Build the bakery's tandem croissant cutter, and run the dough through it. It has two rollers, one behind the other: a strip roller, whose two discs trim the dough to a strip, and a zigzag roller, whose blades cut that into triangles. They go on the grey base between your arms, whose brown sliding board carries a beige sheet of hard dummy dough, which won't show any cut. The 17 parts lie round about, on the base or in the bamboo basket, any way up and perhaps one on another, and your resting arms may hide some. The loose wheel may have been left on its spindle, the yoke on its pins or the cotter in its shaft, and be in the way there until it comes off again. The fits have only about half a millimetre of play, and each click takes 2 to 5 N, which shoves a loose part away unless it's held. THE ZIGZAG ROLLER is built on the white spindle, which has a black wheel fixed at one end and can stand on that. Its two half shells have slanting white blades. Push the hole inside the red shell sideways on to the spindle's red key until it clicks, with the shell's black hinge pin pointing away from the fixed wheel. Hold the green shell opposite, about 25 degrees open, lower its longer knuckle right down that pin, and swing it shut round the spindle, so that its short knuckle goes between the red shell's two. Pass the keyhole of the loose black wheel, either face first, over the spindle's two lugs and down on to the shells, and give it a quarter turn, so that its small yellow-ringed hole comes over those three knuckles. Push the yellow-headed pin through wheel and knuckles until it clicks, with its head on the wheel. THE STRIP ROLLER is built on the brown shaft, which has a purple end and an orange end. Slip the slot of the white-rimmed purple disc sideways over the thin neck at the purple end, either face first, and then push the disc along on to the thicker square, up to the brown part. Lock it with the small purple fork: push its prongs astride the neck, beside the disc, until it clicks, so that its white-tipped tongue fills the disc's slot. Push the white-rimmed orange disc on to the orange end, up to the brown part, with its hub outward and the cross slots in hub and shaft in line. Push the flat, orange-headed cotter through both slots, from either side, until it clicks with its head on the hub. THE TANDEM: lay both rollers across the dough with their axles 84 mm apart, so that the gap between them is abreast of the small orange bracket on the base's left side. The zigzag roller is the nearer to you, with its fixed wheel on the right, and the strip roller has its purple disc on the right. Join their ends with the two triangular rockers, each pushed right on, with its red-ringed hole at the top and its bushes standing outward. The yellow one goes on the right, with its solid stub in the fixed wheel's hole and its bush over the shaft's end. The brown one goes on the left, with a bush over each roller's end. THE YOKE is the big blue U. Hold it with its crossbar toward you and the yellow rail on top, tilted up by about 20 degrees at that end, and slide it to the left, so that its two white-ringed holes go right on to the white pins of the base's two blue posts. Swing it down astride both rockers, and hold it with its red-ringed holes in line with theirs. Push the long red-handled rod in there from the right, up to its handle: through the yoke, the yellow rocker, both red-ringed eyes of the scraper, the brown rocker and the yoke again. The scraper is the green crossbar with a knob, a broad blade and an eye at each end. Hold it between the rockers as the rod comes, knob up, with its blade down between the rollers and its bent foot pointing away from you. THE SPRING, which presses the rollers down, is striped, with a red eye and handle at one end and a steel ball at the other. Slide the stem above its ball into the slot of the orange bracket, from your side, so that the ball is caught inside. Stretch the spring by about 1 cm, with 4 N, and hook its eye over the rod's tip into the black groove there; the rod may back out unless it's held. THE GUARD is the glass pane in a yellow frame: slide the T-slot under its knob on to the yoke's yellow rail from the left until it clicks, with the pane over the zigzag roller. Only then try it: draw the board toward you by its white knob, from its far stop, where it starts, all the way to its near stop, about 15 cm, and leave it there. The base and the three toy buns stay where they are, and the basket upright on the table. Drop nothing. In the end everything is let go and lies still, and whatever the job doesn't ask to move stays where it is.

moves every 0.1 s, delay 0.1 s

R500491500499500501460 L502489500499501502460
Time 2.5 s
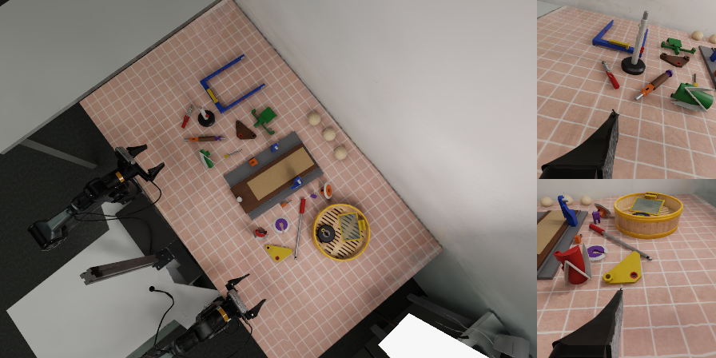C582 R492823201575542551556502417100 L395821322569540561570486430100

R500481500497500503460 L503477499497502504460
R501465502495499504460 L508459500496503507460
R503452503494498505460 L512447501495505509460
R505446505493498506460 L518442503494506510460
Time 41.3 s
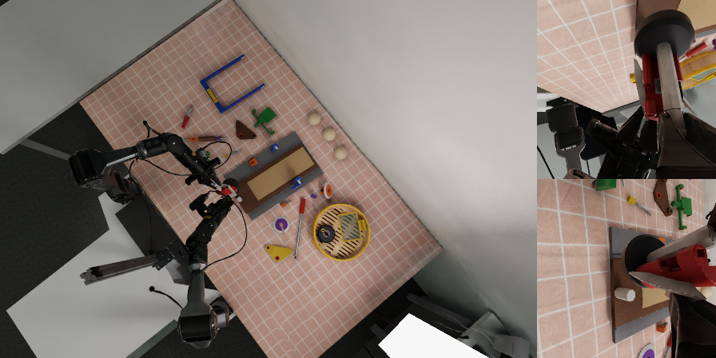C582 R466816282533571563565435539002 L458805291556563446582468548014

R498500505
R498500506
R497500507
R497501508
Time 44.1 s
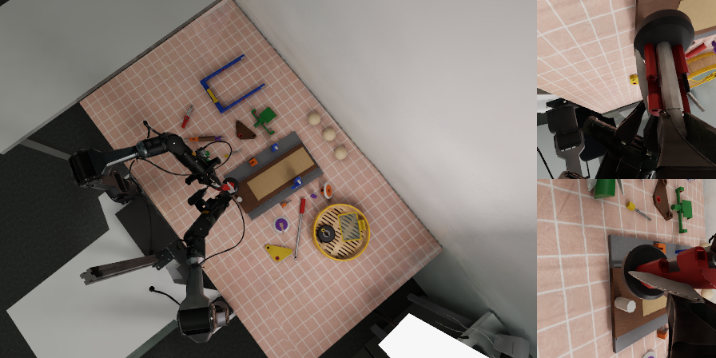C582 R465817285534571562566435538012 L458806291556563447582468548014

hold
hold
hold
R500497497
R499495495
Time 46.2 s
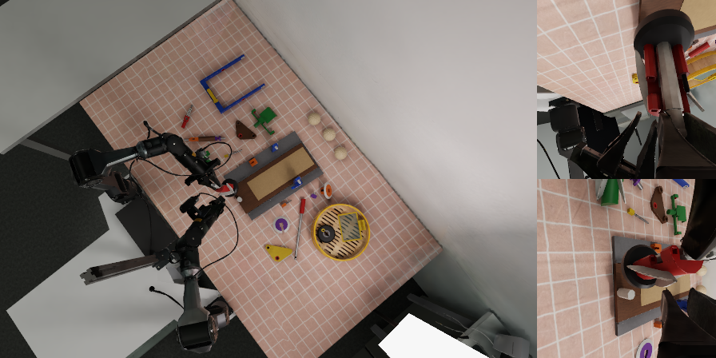C582 R460809279533570563565435538018 L457806290555563446582469548014

hold
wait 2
R507497500500502500500 L498504490500503502490
R513494499501504501500 L495508479499507505490
R521489497503507501500 L491513468499511508490
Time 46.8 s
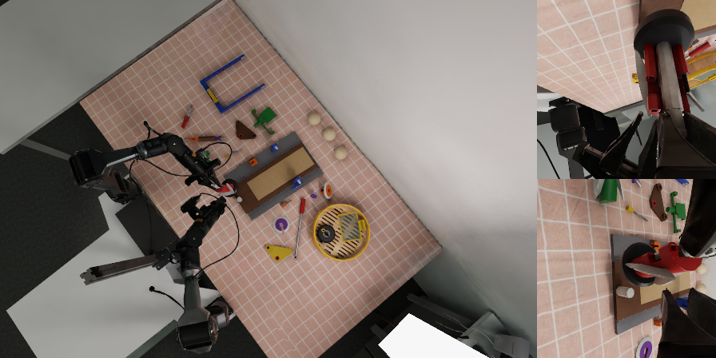C582 R462809279534570562566435537018 L457806289554564446583469547014

R525485497504508501500 L488517461499514511490
R521486498504507501500 L487515465499512510490
R523485496504508502500 L484515464499513511490
R527482495505509502500 L482515463500514512490
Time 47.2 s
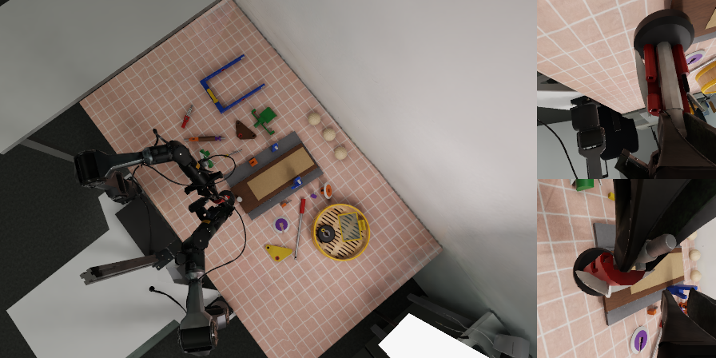C582 R469806277539569561570435530018 L455810279542568440590477536014

R523483496505508502500 L483513468500512511490
R525482494505508501500 L480515467501513512490
R528481492505509502500 L477516466501514513490
R523483494505507501500 L480513472501512511490
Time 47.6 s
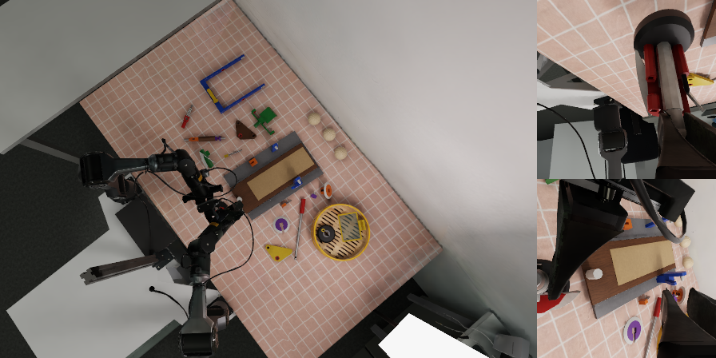C582 R478802274544567560573435520018 L451814269526573437596486524014

R523483493505507501500 L481513477501510510490
R522483493505507501500 L484513481501508508490
R521484493504507501500 L485513484501507507490
R518485494504506500500 L488512488500505506490
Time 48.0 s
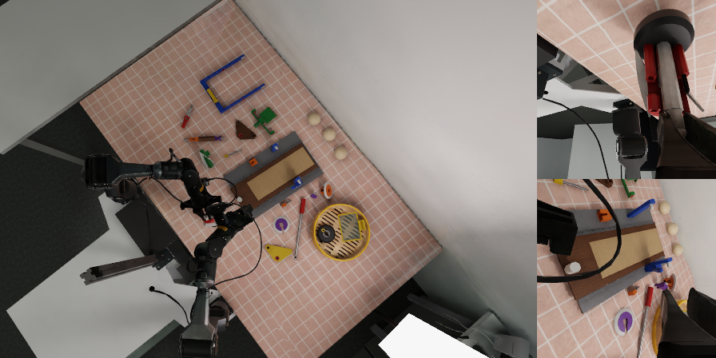C582 R487797271548565558576436509018 L447818262514576436599494515014

R514487495503505500500 L490512492500504505490
R512489496503504500500 L491511495500503504490
R510490497503503500500 L492511496500503503490
R507491498503502500500 L492510496500502503490
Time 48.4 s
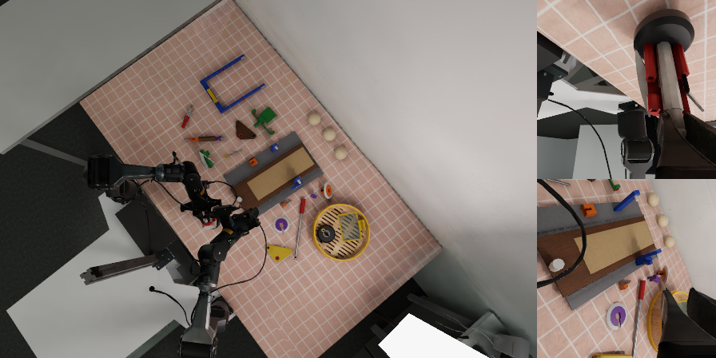C582 R492795269552564557577436503018 L446820260511576436599496512014

R506492499503502500500 L492512497500502503490
R506492499 L493513497500502503490
R506492499502502500500 L493514497500502503490
R506492499502502500500 L494514497
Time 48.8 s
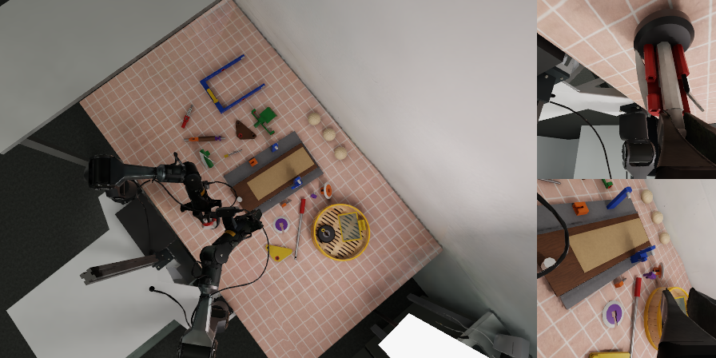C582 R494793267553564556577436500018 L445822260510577437599497511014

R504493500 L494511497499501502518
R502494501 L494508497499501502517
R500495502 L494506496499501502513
R500495503 L493507497
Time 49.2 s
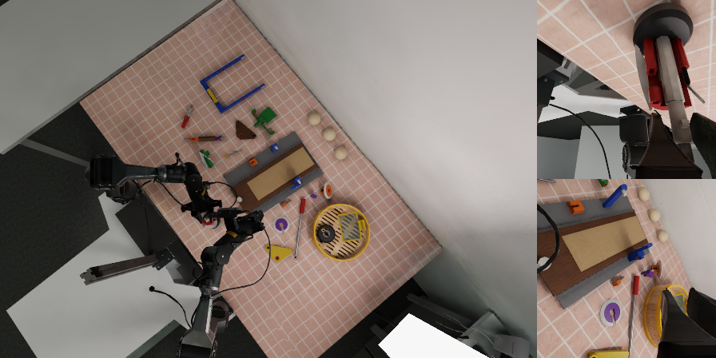C582 R495793266554563555577436498018 L445823260510577437599497511029

R500495503 L493507497
R500495503 L493507497
R500496502 L494505498
R500498501 L497504499
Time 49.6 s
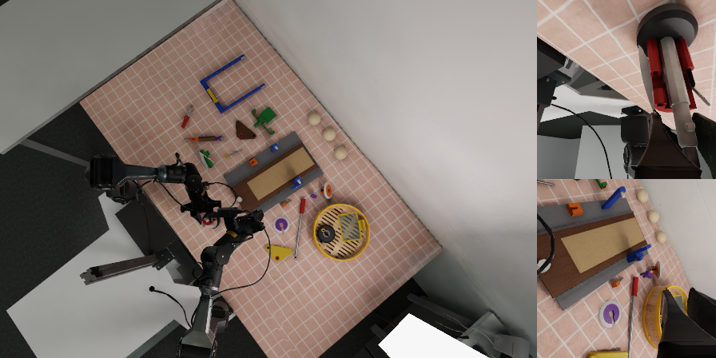C582 R495792267554563556577436498018 L444824260508577436599498511029

L498502499
L499502499
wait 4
L499492507
L498483514
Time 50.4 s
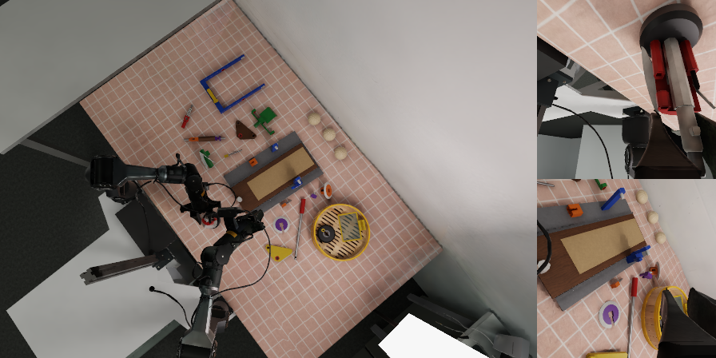C582 R495791267554563556577436498018 L444825260508577436599499511030

L500478524499498499489
L502474533499497497489
L506479540498493494494
L508487543497491492500
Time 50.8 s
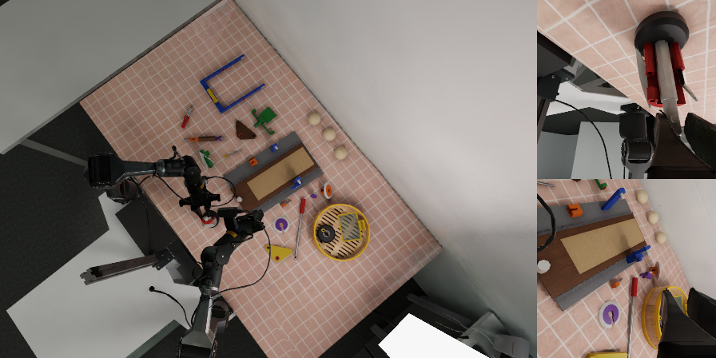C582 R495791267554563556577436498018 L444821267510575435599499514020

L509492541497490491500
L506497540496489492500
L504500541496487492500
L503501540496487492500
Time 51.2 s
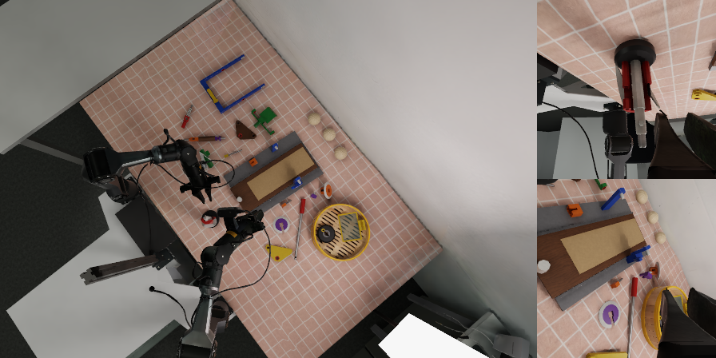C582 R495791267554563556577436498018 L446820280523571434596493526020

L502503541497486492500
L500505543498485493500
L499506540498486494500
L496508541498485494500
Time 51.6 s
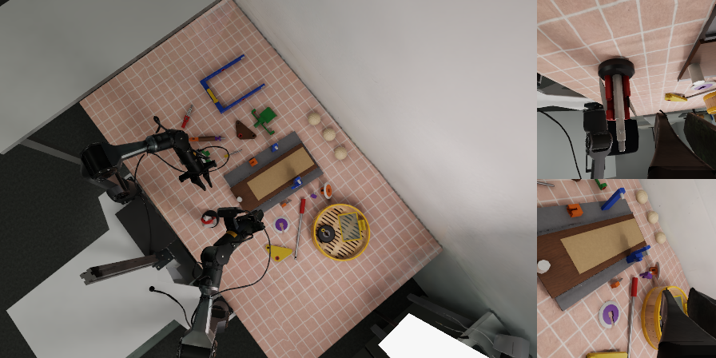C582 R495791267554563556577436498018 L446822293538567436590489541020

L494509541498485494500
L493510538498486495500
L491511538499485495500
L489511539499484495500
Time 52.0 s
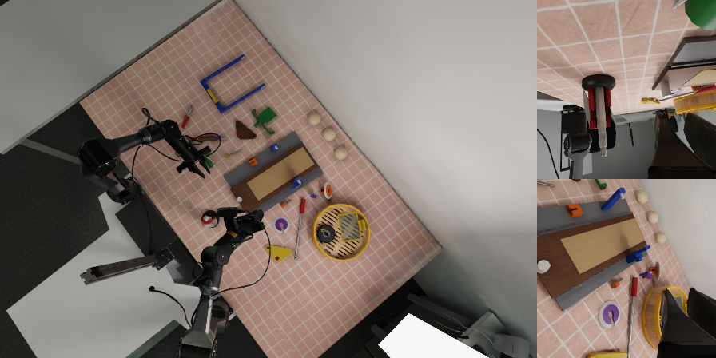C582 R495791267554563556577436498018 L443826305551562441582485556020

L489510534500486496500
L489508532500487496500
L489507528501488497500
L490505524500490497500
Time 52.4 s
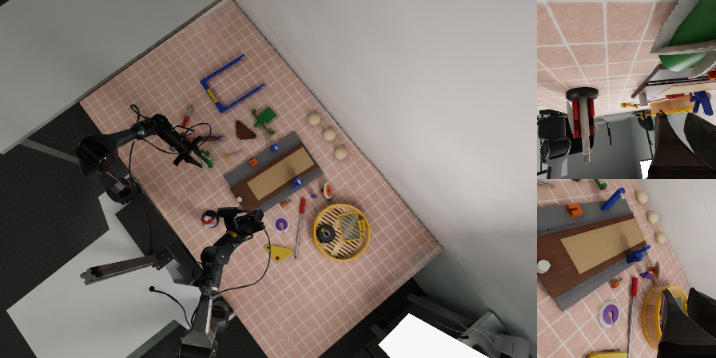C582 R495791267554563556577436498018 L440829316563560450571483568020

L492504521501491498500
L494503517501493498500
L494503514501494498500
L495502512500495498500
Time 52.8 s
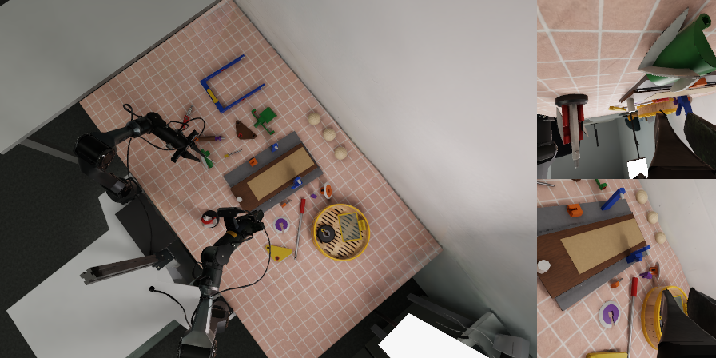C582 R495791267554563556577436498018 L437831321568558456564481574020

L495501511500495499500
L495501511500495499500
L495501510501496499500
L495501510501496499500
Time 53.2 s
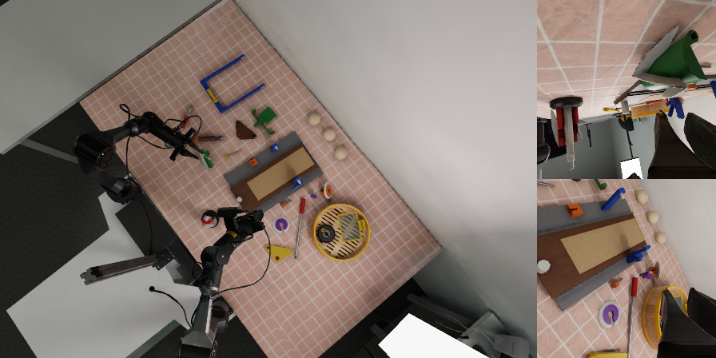C582 R495791267554563556577436498018 L435832324571558459561480577020

L497501508501497499500
L498500506
L499499504
L499499503
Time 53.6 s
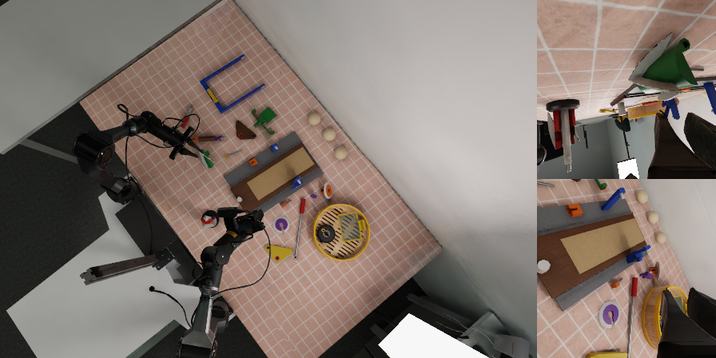C582 R495791267554563556577436498018 L435832326572557461559479578020

L500499503
L499499503
L500499502
hold
hold
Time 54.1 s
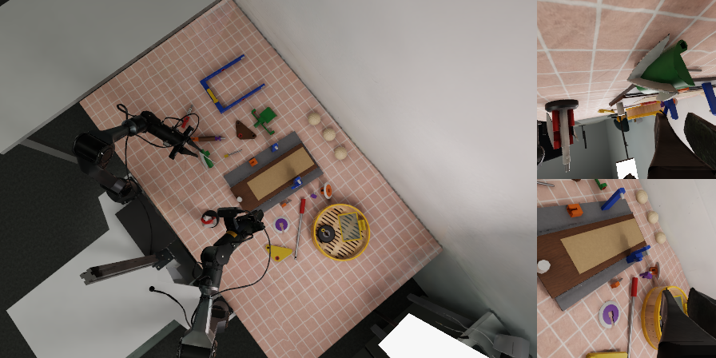C582 R495791267554563556577436498018 L434832326572557462558479579020

hold
L506505498
L511508495500500499500
L512510495
L511509493
L510508493
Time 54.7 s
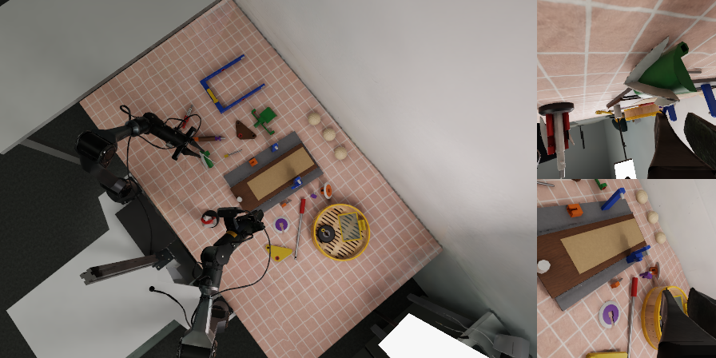C582 R495791267554563556577436498018 L437834326573557463557479579020

L508507494
L507506494
L506505495
L506505494
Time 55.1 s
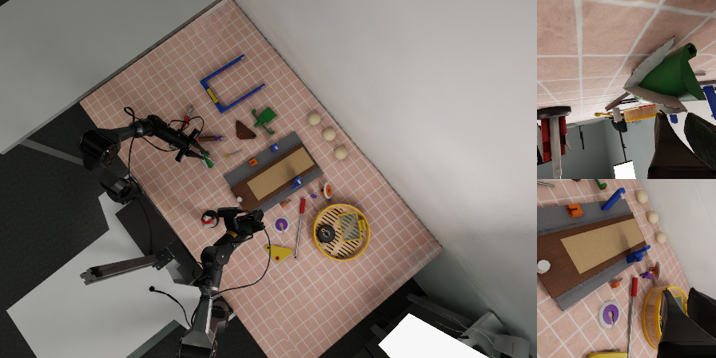C582 R495791267554563556577436498018 L440836325574557463557478579020

L507506494
L506505495
L503503496
L501502497
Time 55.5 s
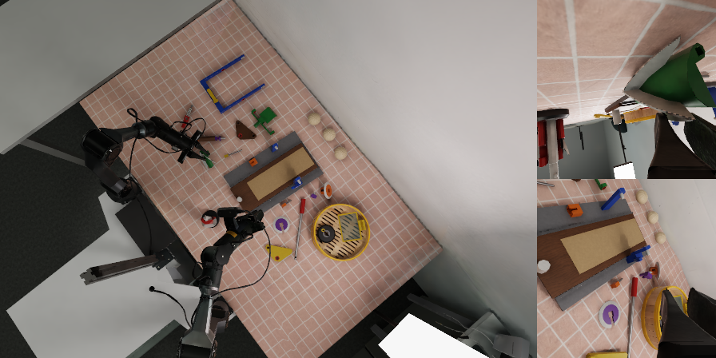C582 R495791267554563556577436498018 L441838324574557463557478579020

L501501497
L501501497
L500501497
L500501498
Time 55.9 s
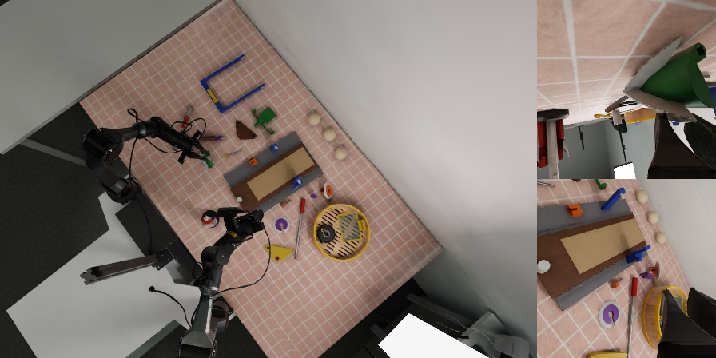C582 R495791267554563556577436498018 L442838323573557463557478579020

hold
hold
L500500499500500499481
L500500500500500499481
L500500500500500499494
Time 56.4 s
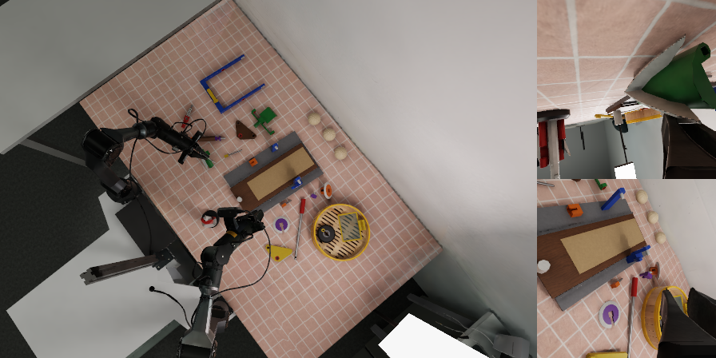C582 R495791267554563556577436498018 L442838323573557462557478579004

hold
hold
hold
L500494500
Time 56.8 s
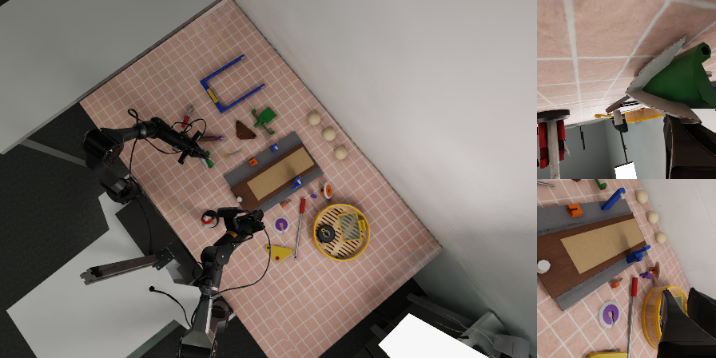C582 R495791267554563556577436498018 L442838323574556463557478579002

L500488500
L500479500
L500470500
L501474500
L502481501
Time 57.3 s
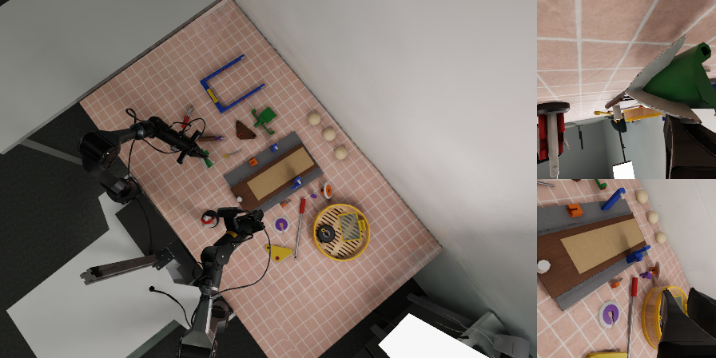C582 R495791267554563556577436498018 L441834323573557463557480580002

L502488501
L502490502
L502490502
L502490502
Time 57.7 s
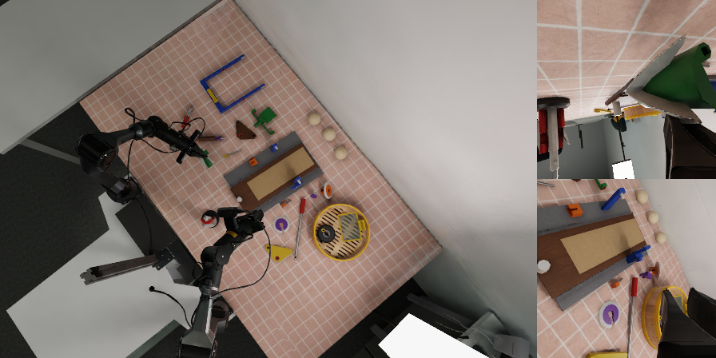C582 R495791267554563556577436498018 L441833322573557462557480580002

L502492501
L501495501
L500498500
hold
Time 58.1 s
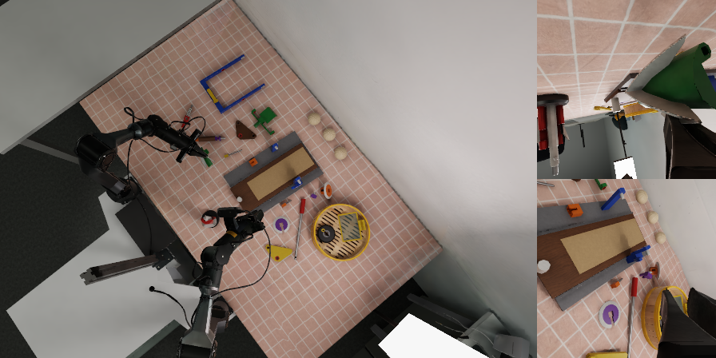C582 R495791267554563556577436498018 L442830323574556462557478579002

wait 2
R501502498500501503500 L501500496503505499499
R502504496499503505500 L503500492507509498499
R502507494498504508500 L504499487511514496499
R502510492498506510500 L505500483513518495499
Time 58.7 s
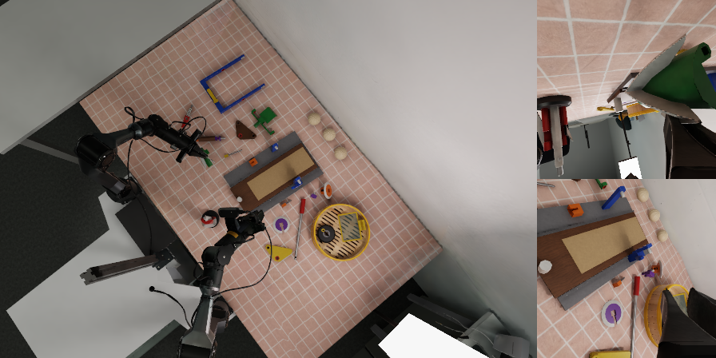C582 R496792266553564555579439496018 L442830322572557461561475575002

R501513489496506512500 L505499481514520494499
R500515489496507513500 L505499481514521493499
R498516489495506514500 L504500481514521492499
R496517490495505514500 L504500481514521492499
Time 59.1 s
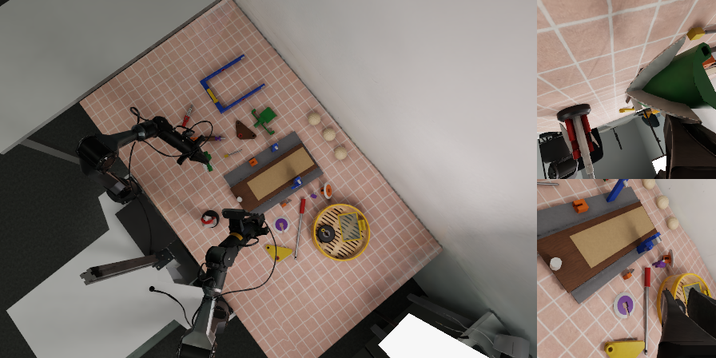C582 R496794263548572551586449492018 L444830316567558454573461556002

R494518490495505514500 L503500481514521492499
R493518491495504514500 L503501481514521492499
R492518492495504515500 L503501481513521492499
R491518492495503515500 L503501482513521492499
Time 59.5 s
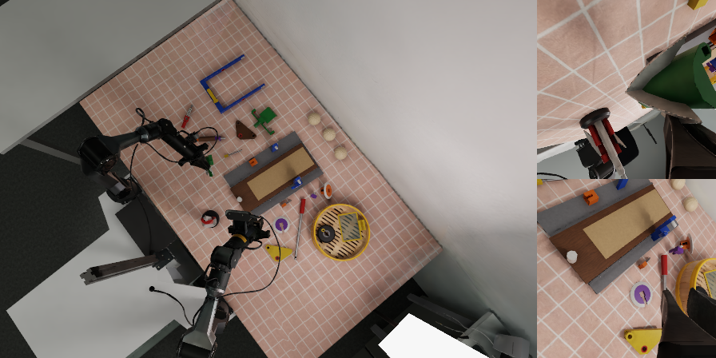C582 R495798260539580546592463488018 L445829310561560448579447532002

R489518492496503515500 L502501482513521492499
R488518492496502515500 L502501482513521491499
R487519493496502515500 L501502482512521491499
R486520493495502515500 L501501482512521491499
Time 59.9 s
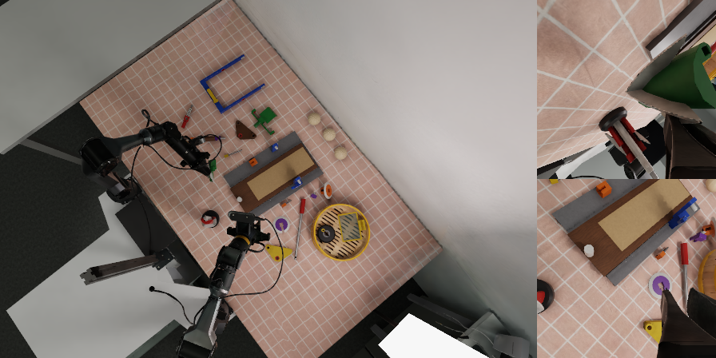C582 R492802258527586543596477485018 L445829305555562444578437506002

R485521493494502516500 L501501482512521491499
R484521492494501516500 L501502482512521491499
R483521492495501516500 L500501483511521490499
R483521493495501516500 L500501483511522490499
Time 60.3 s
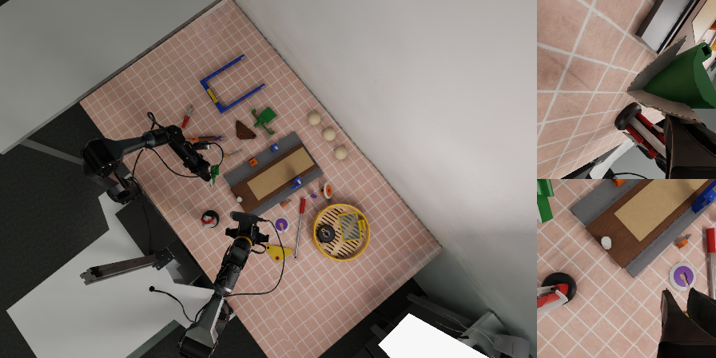C582 R488806257514591540598492483018 L446829299548564440569431481002

R482522493495501516500 L500501483511522489499
R482522493494500516500 L500502483511522489499
R481521492495500516500 L499502484510522490499
R481521492495501517500 L499502484510521490499
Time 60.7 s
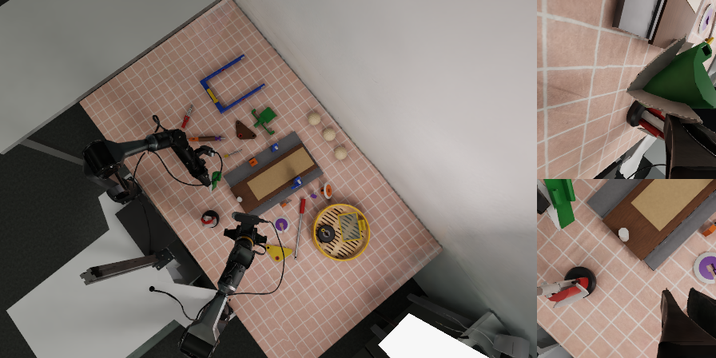C582 R484810255500593538598508481018 L445828294541566437554427458002

R480521492495501517500 L499502484509521490499
R480520493495501517500 L498503484509522489499
R480520493495500517500 L498502484509522489499
R480519493495500517500 L498503484509522489499
